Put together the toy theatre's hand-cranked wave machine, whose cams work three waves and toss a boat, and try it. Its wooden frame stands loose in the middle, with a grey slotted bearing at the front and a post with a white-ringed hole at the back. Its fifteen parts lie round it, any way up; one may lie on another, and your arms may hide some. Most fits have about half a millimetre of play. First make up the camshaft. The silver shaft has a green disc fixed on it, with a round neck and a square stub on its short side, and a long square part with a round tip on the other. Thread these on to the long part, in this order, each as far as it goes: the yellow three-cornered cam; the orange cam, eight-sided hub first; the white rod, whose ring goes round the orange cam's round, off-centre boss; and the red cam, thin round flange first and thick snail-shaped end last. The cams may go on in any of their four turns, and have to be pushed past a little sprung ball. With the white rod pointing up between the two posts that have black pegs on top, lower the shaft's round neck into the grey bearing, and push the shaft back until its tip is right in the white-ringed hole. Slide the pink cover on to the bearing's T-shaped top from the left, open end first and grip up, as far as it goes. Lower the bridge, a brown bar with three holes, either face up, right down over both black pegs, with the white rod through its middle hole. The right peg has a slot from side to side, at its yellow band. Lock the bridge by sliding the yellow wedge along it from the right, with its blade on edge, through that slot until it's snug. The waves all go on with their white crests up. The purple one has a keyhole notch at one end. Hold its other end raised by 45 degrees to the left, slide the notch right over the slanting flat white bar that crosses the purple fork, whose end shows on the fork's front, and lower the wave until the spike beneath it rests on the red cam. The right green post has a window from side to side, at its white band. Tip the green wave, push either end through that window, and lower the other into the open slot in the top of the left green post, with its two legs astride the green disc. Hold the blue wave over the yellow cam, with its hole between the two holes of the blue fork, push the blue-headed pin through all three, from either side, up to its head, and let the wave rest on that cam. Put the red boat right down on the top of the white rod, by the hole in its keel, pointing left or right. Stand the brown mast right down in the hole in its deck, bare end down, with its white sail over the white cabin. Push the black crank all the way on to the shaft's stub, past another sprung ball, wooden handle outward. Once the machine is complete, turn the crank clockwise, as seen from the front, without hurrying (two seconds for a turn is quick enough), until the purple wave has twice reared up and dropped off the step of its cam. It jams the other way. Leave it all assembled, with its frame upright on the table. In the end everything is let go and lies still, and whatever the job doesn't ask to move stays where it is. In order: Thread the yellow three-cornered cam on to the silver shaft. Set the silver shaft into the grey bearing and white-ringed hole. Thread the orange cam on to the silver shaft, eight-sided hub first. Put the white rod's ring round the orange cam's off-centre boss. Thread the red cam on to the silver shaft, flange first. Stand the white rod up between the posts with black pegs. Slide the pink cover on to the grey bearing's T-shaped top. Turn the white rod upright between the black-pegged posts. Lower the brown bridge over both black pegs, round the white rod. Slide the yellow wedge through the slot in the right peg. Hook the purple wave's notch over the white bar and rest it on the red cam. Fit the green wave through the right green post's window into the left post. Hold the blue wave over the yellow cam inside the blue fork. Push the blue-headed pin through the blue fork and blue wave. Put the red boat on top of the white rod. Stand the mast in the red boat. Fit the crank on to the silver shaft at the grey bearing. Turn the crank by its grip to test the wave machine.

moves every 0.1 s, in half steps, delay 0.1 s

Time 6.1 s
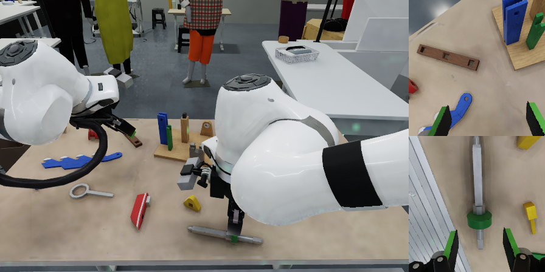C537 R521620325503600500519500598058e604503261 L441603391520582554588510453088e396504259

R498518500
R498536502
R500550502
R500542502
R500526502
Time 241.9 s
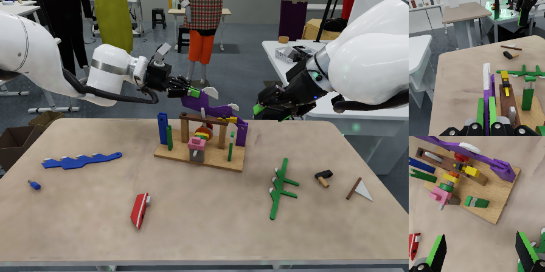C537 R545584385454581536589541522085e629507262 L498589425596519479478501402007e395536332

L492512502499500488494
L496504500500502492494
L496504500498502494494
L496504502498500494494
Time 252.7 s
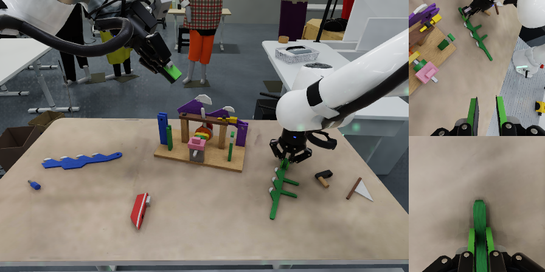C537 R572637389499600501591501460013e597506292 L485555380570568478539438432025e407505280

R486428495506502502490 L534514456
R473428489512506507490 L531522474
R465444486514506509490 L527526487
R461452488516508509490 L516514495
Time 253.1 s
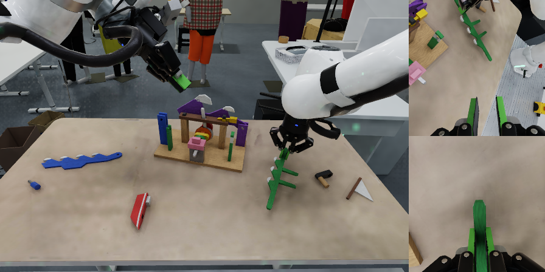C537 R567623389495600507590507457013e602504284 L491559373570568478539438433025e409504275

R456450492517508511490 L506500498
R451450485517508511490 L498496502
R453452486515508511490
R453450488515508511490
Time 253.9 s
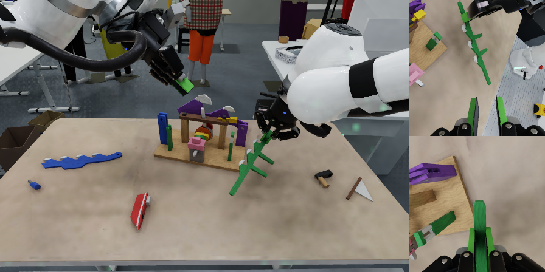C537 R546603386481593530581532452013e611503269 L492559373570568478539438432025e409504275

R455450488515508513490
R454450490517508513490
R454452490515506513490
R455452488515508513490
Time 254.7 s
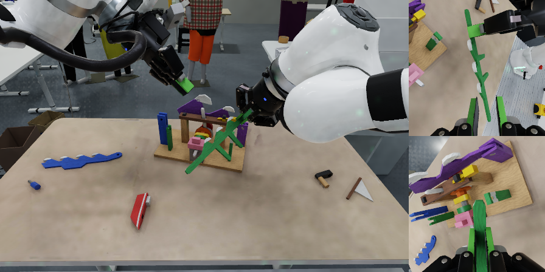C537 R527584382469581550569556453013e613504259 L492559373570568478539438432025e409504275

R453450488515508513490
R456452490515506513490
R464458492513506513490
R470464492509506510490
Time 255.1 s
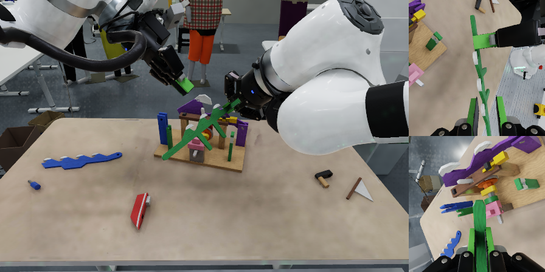C537 R517574380464572559561567457013e611504256 L492559373570568478539438432025e409504275

R474470493508504508490
R484478495506502504490
R488482497506502504490
R488484495506502504490
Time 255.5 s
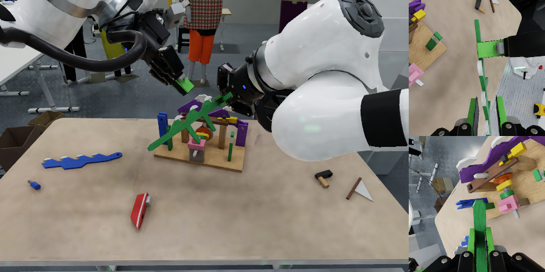C537 R512569380461567563556572459013e609505254 L492559373570568478539438432025e409504275

R488482495506502504490
R492486496
R492486498504502502490
R492486498
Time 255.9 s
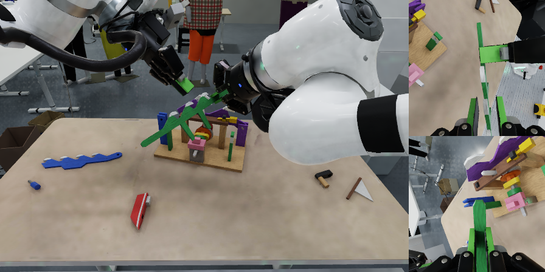C537 R509566379460564565554574460013e607505253 L492559373570568478539438432025e409504275

R492486498504502502490
R494488498
R498494498
R502496498
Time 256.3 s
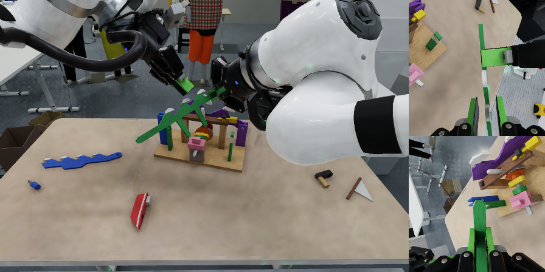C537 R507565379460563567553575461013e606505252 L492559373570568478539438432025e409504275

R502496498
R502496498
R502496498
hold
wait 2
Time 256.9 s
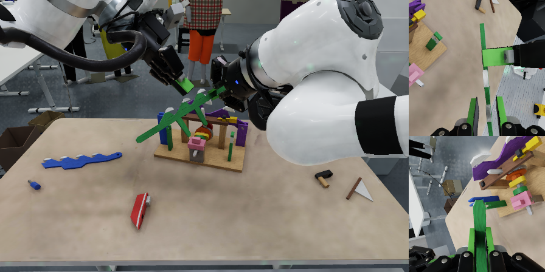C537 R508564379460563567553576461013e606505252 L492559373570568478539438432025e409504275

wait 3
L514512497
L524522493
L524524493
L518516497
L512512499
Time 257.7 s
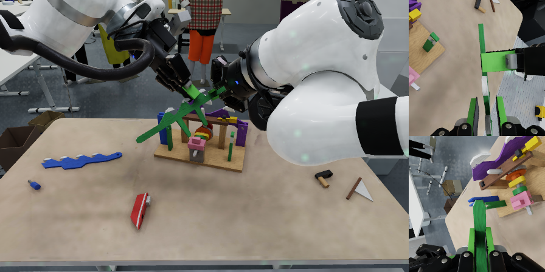C537 R508564379460562567553576461013e606505252 L496563372570568479540438432025e409505275

L514514499
L514512499
L512510501
L510508499
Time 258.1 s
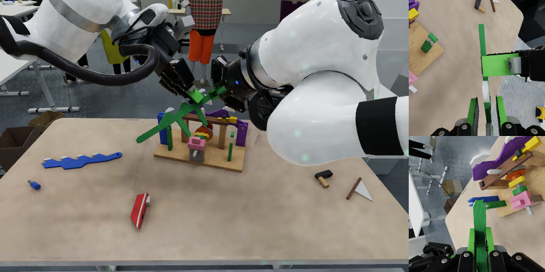C537 R508564379460563567553576461013e606505252 L498565371570568479540438432025e409505275

L510508499
L510508499
L508506500
L504504502
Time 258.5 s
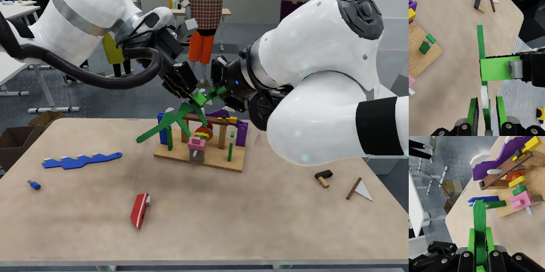C537 R508564379460563567553576461013e606505252 L500567371570568479540438432025e410505275

L500498504500498500476
L500498502500498500476
L500498500498500500480
L500500500498500500489
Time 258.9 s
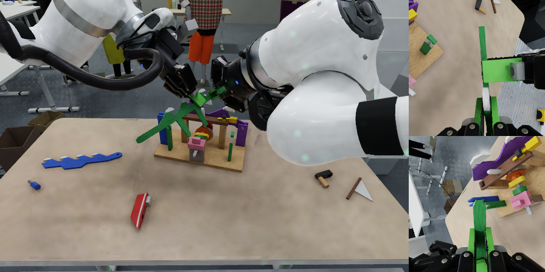C537 R508564379460563567553576461013e606505252 L500567371570568479540438433009e410505276

L500500500500500500494
L500500500500500500494
L500500500500500500494
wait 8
R500500500500500502514
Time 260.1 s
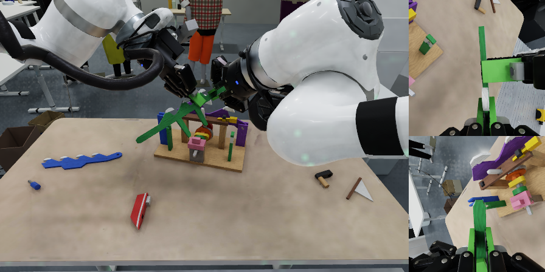C537 R508564379460563567553576461013e606505252 L500567371571568479540438433007e410505276

R500500500500500502512
R500500500500500502512
R498504498
R498502498
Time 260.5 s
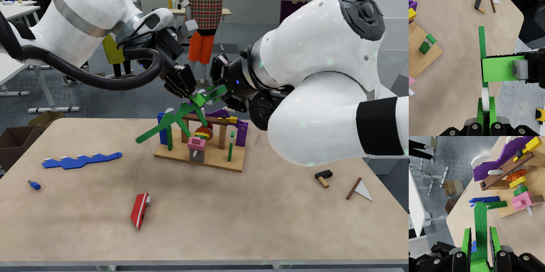C537 R508564379460562567552576461026e607505252 L500567371570568479540437433007e410505276

hold
hold
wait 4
R511484483
R522468465
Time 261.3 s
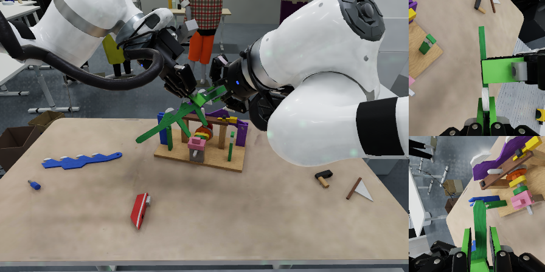C537 R508564378459562567552576461026e608505251 L500567371570568479540438433007e410505276

R550474461502492494500
R568496471505486488500
R563510489503486490500
R556514497503484488500 L499508510508506506494
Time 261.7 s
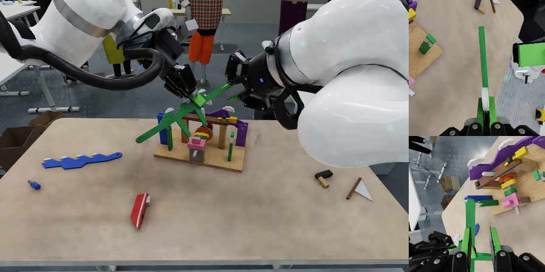C537 R518560373458563566558574466026e618508245 L500567371570568479540438433007e410505276

R558520501505480486500 L499516518515510513494
R568528507505480488500 L501518522515512515494
R564528507505480488500 L501520522513512515494
R564526505507480488500 L499520524515514515494
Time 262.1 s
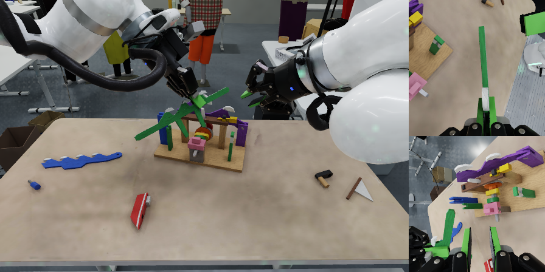C537 R530565374456565562569569477026e628511245 L500570374563575481539447424007e409505279

R564526507507480488500 L501518524515512515494
R566526505507480488500 L501518522515512515494
R564526505505480488500 L499520522515514517494
R564524505505480488500 L501518522513514517494
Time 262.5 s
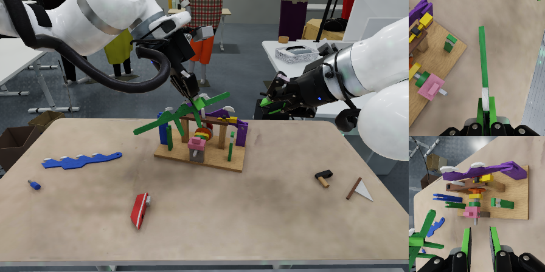C537 R543571376453566558577563491026e638515246 L499573378553583484536461415007e409506284

R564526505507478488500 L501518524511514517494
R564526507507478490500 L499518524511514517494
R564526507507480490500 L501518522511514517494
R562526505507478490500 L501518522511516517494
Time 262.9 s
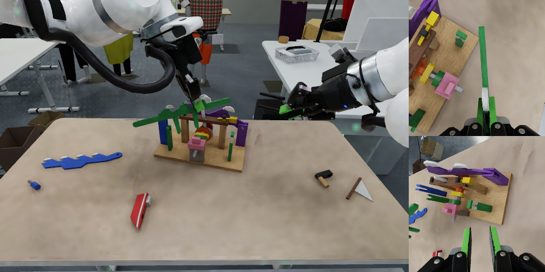C537 R557577378450568554583556506026e647520245 L499577382541590487531473409007e409508290

R564526505507478488500 L501518524511516517494
R562526507507480490500 L499518522511516517494
R560522507506482492500 L499520526511518519494
R556522507506482492500 L499522528513522523494
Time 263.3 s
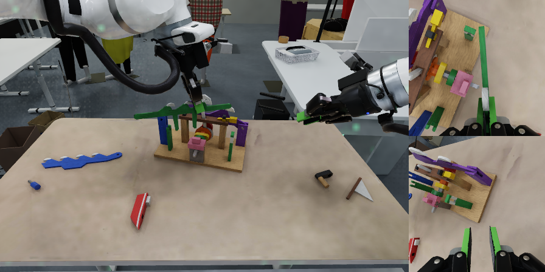C537 R570582379448570549585549521026e654526244 L499581386529595491521484404007e410510297

R534510504504488496500 L500526534513524527494
R510500503 L500526534511524527494
R496496500 L498524534511524527494
R500500500 L498524534509524526494
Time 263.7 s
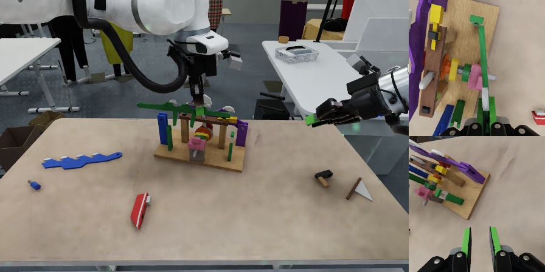C537 R575585380446570547584546528026e658529244 L499586392510599496505495400007e413515306

L498526532509524526494
L500526532507524526494
L500526532507524528494
L503524526505522526494
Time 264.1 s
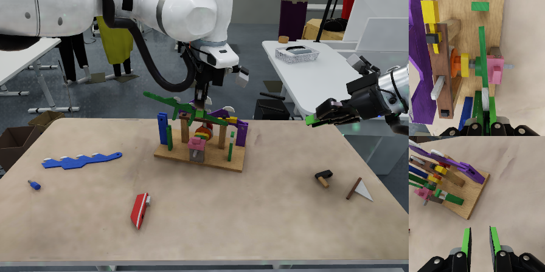C537 R575585380446570547584546528026e658529244 L498592398490600502487500401007e419522314

L505516516503514516494
L504514508500506506494
L502512504
L508518502500500502494
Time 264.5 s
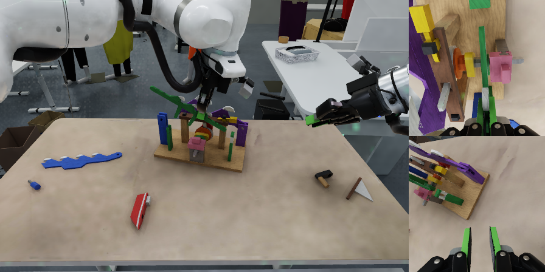C537 R575585380446570547584546528026e658529244 L499595400481598504478500402007e424527318

L510516501
L508514502502502502494
Re508508502 L506512504
Re510508503 L508516504
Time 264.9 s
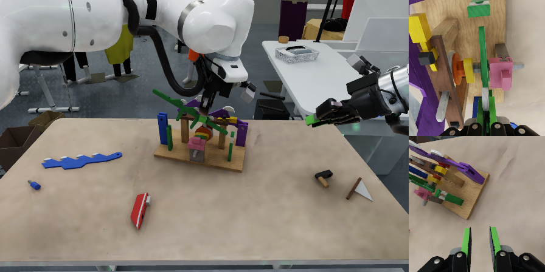C537 R575585380447570548584546528026e658529244 L501598400480598504477500403007e425528318

L506512502
L502504502
hold
hold
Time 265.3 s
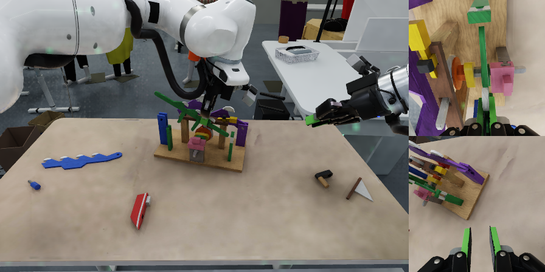C537 R575585380446570548584546528026e658530244 L502599400480598504477500403007e426528319

hold
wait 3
L500502502502500502494
L502502502502500504494
L508504498
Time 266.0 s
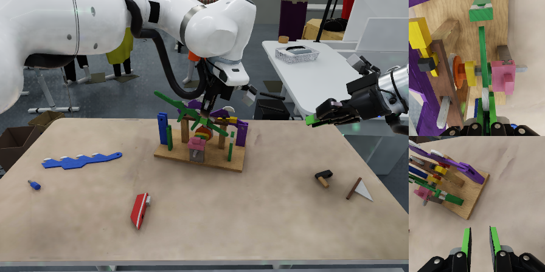C537 R575585380446570547584546528026e659530244 L502600400479598505477501403007e426528319

L510504497
L506502500
L506504500
L510504499
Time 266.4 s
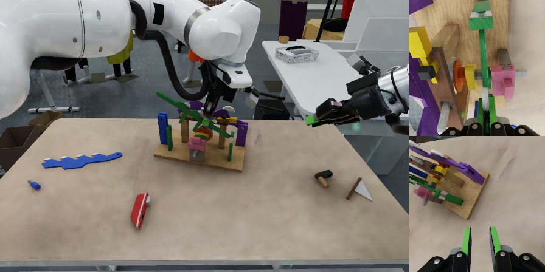C537 R575585380446570547584546528026e659530244 L504600400479598505477500403007e428530319

L508504498
L508504498
L508504498
L508504498
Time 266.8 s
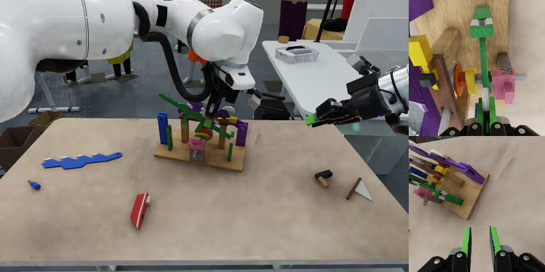C537 R575585380446570547584546528026e659530244 L505601399479598505477500403007e429530320

L508504500
L508504500
L506504500
L510504499
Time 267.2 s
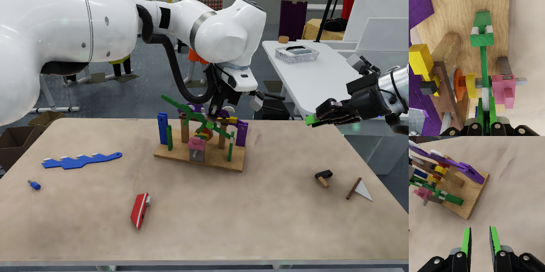C537 R575585380446570547584546528026e659530244 L507602399479598505477500403007e430532320

L510504499
L508502498
L508504498
L508504500
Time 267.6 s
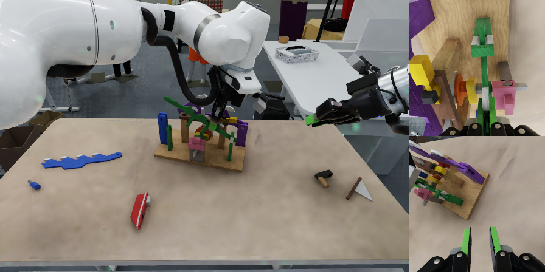C537 R575585380446570547584546528026e659530244 L509603398479598505477500403007e431533320

L506504500
L508506498
L510504499
L508504498
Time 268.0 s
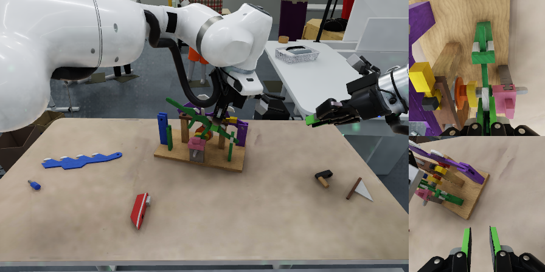C537 R575585380446570547584546528026e659530244 L511604398479598505477500403007e432534321

L508504500
L508504500
L508502498
L510504499
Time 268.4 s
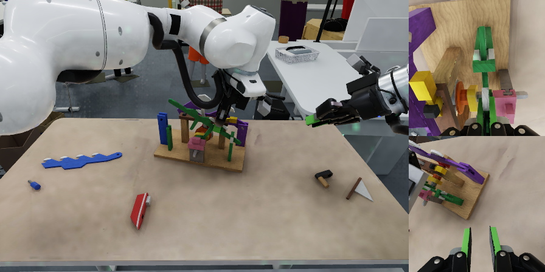C537 R575585380446570547584546528026e659530244 L513605397478598505477500403007e434535321

L508504498
L506504500
hold
hold
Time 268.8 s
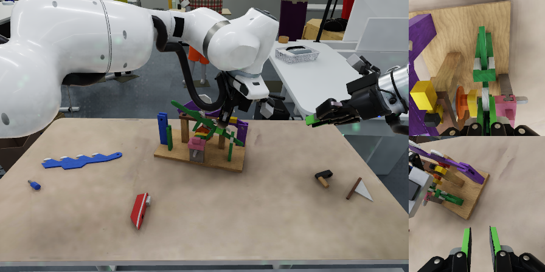C537 R575585380446570547584546528026e659530244 L514606397478597505477500403007e435536321

hold
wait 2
L500502502500502494494
L498506502499502486494
L498508502497500480494
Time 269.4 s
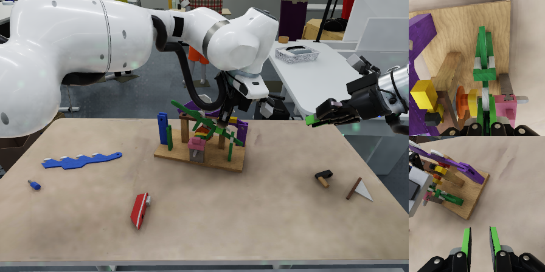C537 R575585380446570547584546528026e659530244 L514606397480598505477500403007e434535321

L494508502495500480494
L494508502497500482494
L492508502497500480494
L488508503497500480494
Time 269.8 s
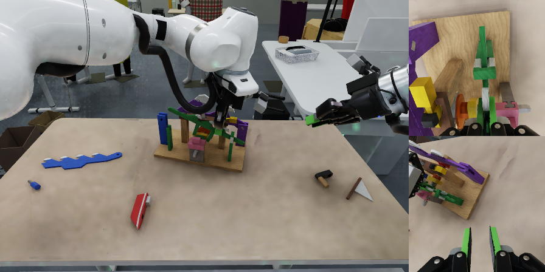C537 R575585380446570547584546528026e659530244 L514608397494600502477500403007e426531321

L486506503495500482494
L488508501495500482494
L492510502497500482494
L490512501497500482494
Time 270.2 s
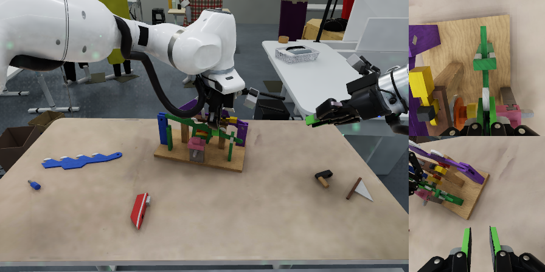C537 R575585380446570547584546528026e659530244 L511610398509600498477500403007e418527320

L490512499497498484494
L494508500497498488494
L494508500499500488494
L496510500497500486494
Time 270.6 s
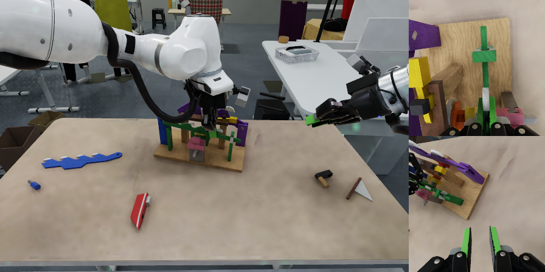C537 R575585380446570547584546528026e659530244 L510612398518598496477500403007e413525320

L494510500497500486494
L494510500498500494494
L494510500
L494510500
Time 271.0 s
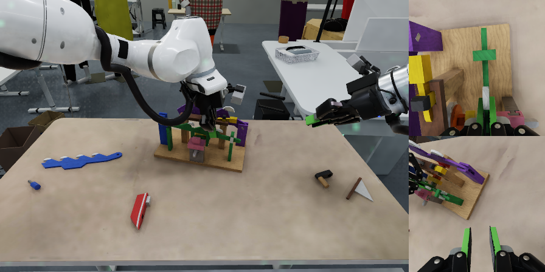C537 R575585380446570547584546528026e659530244 L511612398524597495477500403007e411524320

L492510500
L492510500
L492510500
L494510500
L492510500
L494504500501500510494
L496498498505498516494
L500496498505498518494
L502494498501500512494
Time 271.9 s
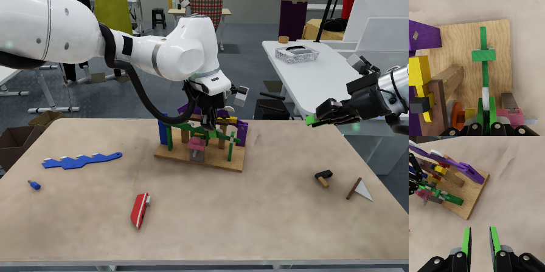C537 R575585380446570547584546528026e659530244 L510611398517598497477501403007e413525320

L500494500500500508494
L502494500502500508494
L506494498503498514494
L508492496505498518494
